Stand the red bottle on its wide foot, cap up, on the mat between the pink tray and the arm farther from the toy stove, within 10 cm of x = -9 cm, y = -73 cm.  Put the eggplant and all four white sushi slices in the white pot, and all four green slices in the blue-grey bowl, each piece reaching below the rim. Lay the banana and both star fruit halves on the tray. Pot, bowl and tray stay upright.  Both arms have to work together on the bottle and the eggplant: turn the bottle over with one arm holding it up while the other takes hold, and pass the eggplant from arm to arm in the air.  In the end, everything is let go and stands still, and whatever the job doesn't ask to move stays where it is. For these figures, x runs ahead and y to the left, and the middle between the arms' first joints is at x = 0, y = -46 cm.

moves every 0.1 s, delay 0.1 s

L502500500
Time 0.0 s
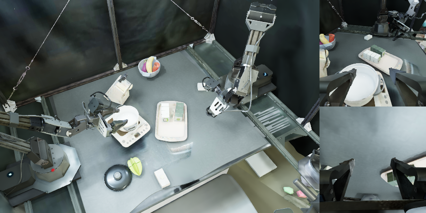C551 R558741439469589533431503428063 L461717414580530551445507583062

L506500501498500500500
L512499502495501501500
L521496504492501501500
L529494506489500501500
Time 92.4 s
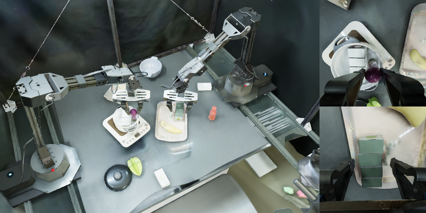C551 R521750443499600500401499513061 L469729426501600501400501498027

R501503500 L499506500
R501503500 L500506499
R502503500 L500505500
R501502501 L500504500
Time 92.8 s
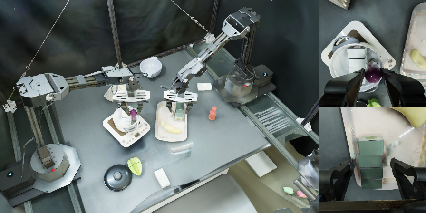C551 R521751443499600500401499513061 L469730426501600501400501498027

R501501501 L499503500
L499503500
L499503499
L500502500
hold
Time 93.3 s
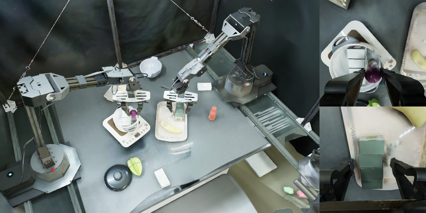C551 R521751443499600500401499513061 L469731426501600500400501498027

hold
hold
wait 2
R500500500499499500460 L500500500500500500537
R500500500499499500460 L500500500500500500537
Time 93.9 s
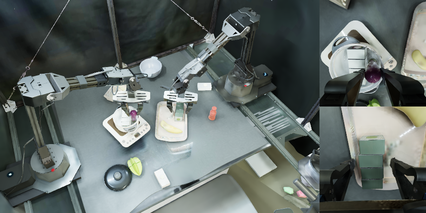C551 R521751443499600500401499513055 L469731426500600500400500498030

R500500499500499500460 L500499500500500500530
R500500500500500500462 L500500500500500500510
R499499500500500500462
R500500500500500500462
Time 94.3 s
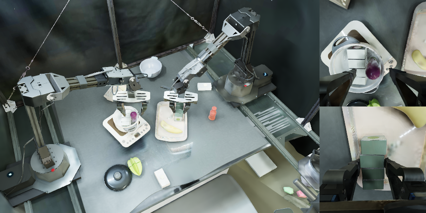C551 R521751443499600500401499512038 L469731426500600500400500498062

hold
R500494500 L500495500
R499488500 L500490500
R499482499 L500486500
R497479498 L502482502
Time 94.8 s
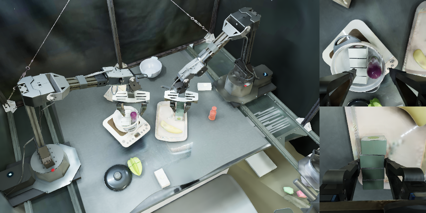C551 R522750443501600501401501512038 L468731425499600499400499498062

R495477498 L504480502
R495481497 L504481502
R495481497 L503481503
R495480497 L503480502
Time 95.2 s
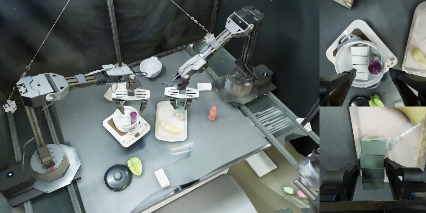C551 R522745444501600501401501512038 L468727425498600499400498498062

R495477497 L504478502
R495477497 L504477503
R495477498 L503477502
R495481497 L503481501
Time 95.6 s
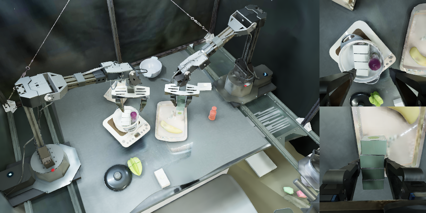C551 R522739444501600501401501513038 L468723425498600499400498498062

R495487497 L503485502
R495491497 L503489502
R495493497 L503491502
R495494498 L503491502
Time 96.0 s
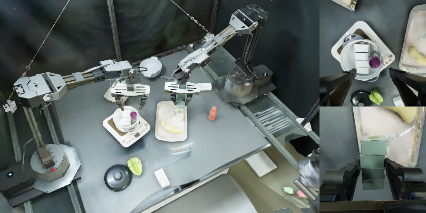C551 R522737444501600501401501513038 L468721425498600499400498498062

R495494497 L504491502
R495494497 L502493502
R496495498 L501496501
R498497499
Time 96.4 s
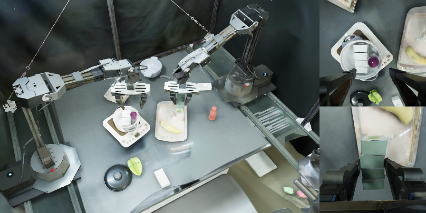C551 R521736443500600500401500513038 L469719426500600500400500498062

hold
hold
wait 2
R495499503
R482498513
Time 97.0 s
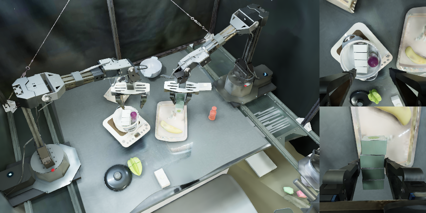C551 R521735443499600500401499513038 L469719426500600500400500498062

R465497529500501500490
R450499550501504499490
R441500569500505499490
R440501587500505498490
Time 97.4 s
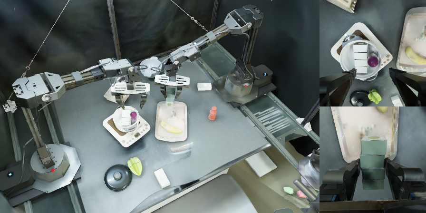C551 R508733454498600500401498513038 L469719426500600500400500498062

R445501601500505499490
R456502609501506499490
R468502607500505499490
R481504598500504499490
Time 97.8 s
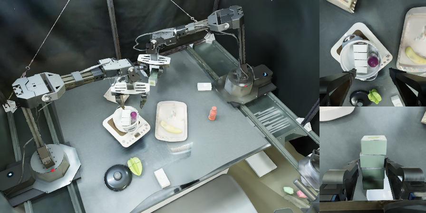C551 R489733488499600500402499518038 L469719426500600500400500498062

R491504581500503499490
R497503553
R499502526
R499501507
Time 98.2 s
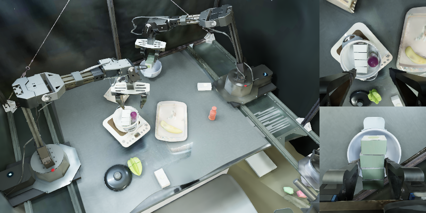C551 R486734514500600500402500522038 L469719426500600500400500498062

hold
hold
hold
hold
hold
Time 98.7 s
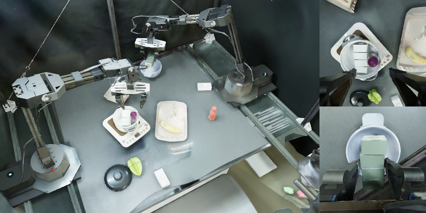C551 R486734515500600500402500521038 L469719426500600500400500498062

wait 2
L501501497
L504505490499498501500
L508509479498495502500
L511515466497493503500
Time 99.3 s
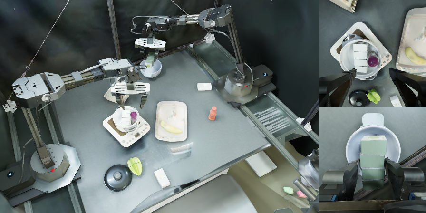C551 R486734515500600500402500521038 L470719425500600500400500495062

L512522455496492504500
L510527448496491505500
L508529443496489507500
L504530440496489508500
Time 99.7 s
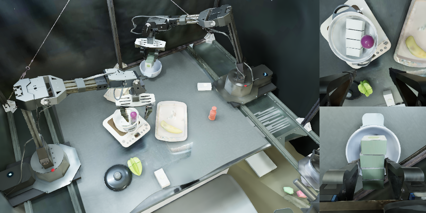C551 R486734515500600500402500521038 L475723411499600497402498482062

L499532440497488509500
L495532442498488509500
L491531446498489509500
L488528451499491509500
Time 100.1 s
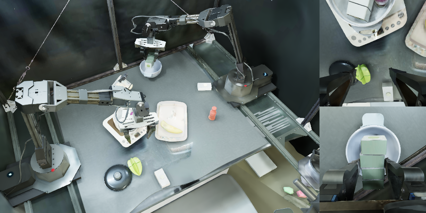C551 R486734515500600500402500521038 L476731391494600494406492467062

L487525459499492508500
L487521468500494508500
L489517480500496506500
L490514489500498505500
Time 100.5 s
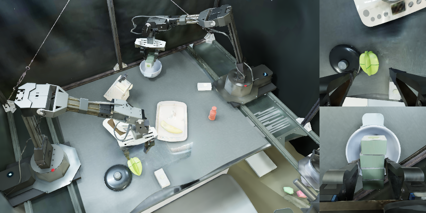C551 R486734515500600500402500521038 L475736378489599493410488458062

L492512495499499505500
L493510496499500504500
L493510497499500504500
L493509497500500504500
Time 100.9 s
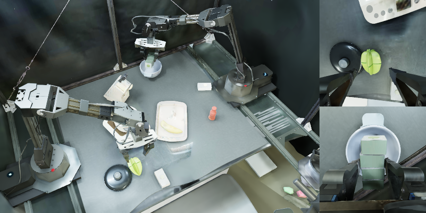C551 R486734515500600500402500521038 L474737376489599493411487456062

L493509497500500504500
L494507498500500503500
L496505498
L498502499
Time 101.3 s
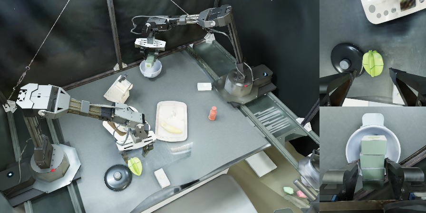C551 R486734515500600500402500521038 L473739376486599493411484456062

hold
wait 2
R500506500 L499505500
R500510500 L499509498
R501514500 L499511498
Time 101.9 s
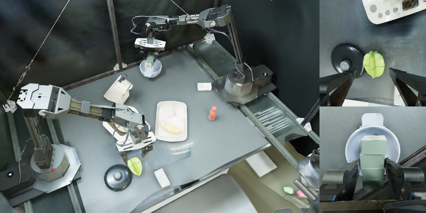C551 R485734515499600501402499521038 L472740376485599493411484456062

R503516499 L499511498
R504517499 L499510498
R504513498 L500507499
R504512499 L500506499
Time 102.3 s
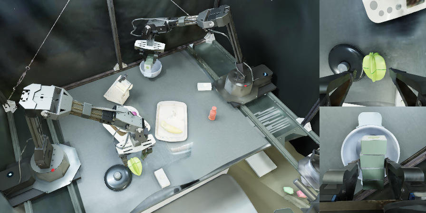C551 R485737516499600501402498521038 L472743375485599493411484457062

R504512498 L500506500
R505513498 L499506499
R505512498 L499506499
R504512498 L500505499
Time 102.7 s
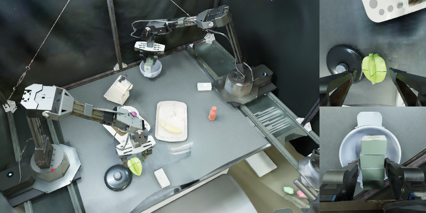C551 R485740516498600501402498521038 L472745375485599493411484456062

R504511498 L500505499
R504511498 L500504500
R505510498 L500504500
R505510498 L500503500
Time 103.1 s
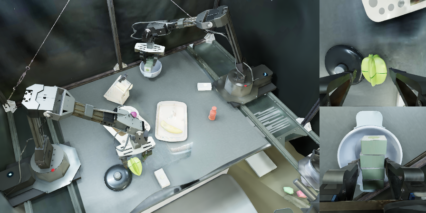C551 R484742516498600501402498521038 L472747375485599493411484456062

R505509498 L500503500
R505509498 L500503499
R505509498 L500503499
R505509498 L500504499
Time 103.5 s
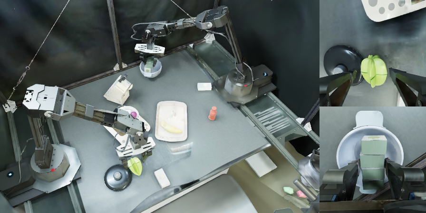C551 R485743516498600501402498521038 L471748375485599493411484456062

R504509498 L500504499
R505509498 L500504499
R505508498 L500503499
R505509498 L500504499
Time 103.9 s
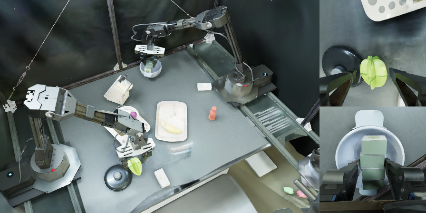C551 R485744516498600501402498521038 L471749375485599493411484456062

R504509498 L500504500
R505509498 L499504499
R505507497 L500502499
R505506498
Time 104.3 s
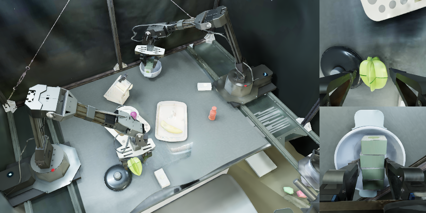C551 R484745516498600501402498521038 L471750375485599493411484456062

R505506498
R505506498
R505506498
R503504498
R502503498
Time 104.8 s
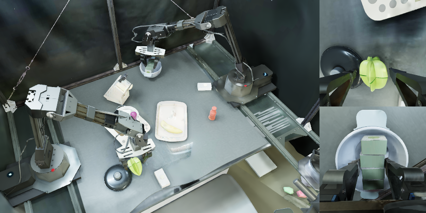C551 R485746515499600500402499521038 L471750375485599493412484456062

hold
hold
hold
hold
R500500500500500500514 L500500500500500500460
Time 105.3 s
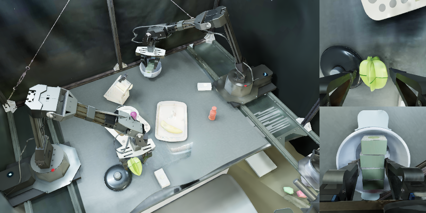C551 R486747515500600500402500521038 L471750375486599493412484456062

R500500501500500500511 L500500500500500500460
R500500501500501500508 L500500500500500500460
L499500500500500500460
L500500500500500500460
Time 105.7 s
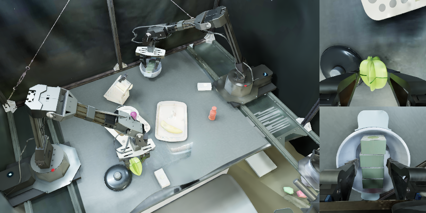C551 R486747515500600500402500521048 L471750375486599493412484456043

L499501500500500500460
R500494500 L499496500
R500487500 L499492500
R499482500 L500489500
R497476502 L501485501
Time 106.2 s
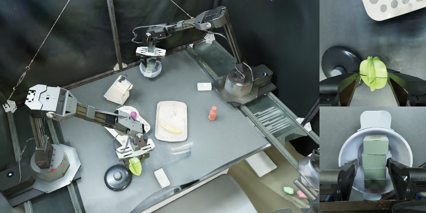C551 R487747515502600500402502521048 L471750375484599493412483456042

R495473502501500503500 L503483501
R494474502501500503500 L505484501
R495474502501500503500 L507482501
R495473502501500503500 L507481501
